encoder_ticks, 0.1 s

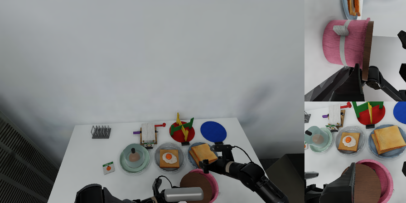R joints 28 48 -46 -3 54 27, 204 -199 239, 54 27 -80, 11 -96 -24, 86. L joints -74 94 -20 -3 -55 -88, 113 -69 141, 29 -92 -26, 8 -25 97, 74. Camera -101 59 959, 70 -2 -71, -5 -100 -2
2367,2594,1529,2019,2660,2352,86,1205,3117,1816,2011,1422,1048,74

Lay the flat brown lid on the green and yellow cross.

2352,2608,1493,2011,2688,2375,87,1205,3148,1788,2000,1414,1050,73
